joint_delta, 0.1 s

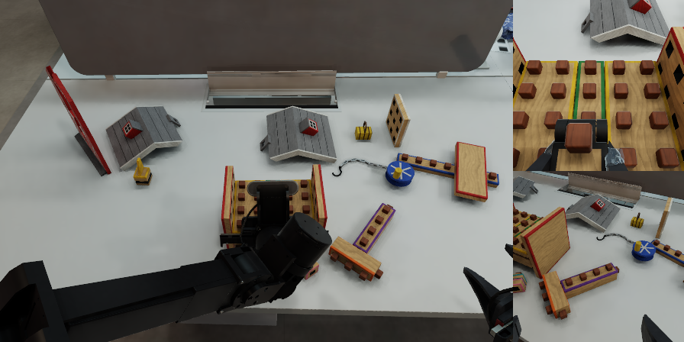R joints -40 39 35 -35 -61 -36, 239 -301 214, 84 44 -31, 46 -89 -1, 75. L joints -54 108 70 -7 -45 -35, 372 -4 124, 86 0 -51, 1 -100 0, 31. Camera -1 -1 701, 64 4 -77, 2 -100 -3

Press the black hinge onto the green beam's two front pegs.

R500500500500500500501 L493511491525480503469
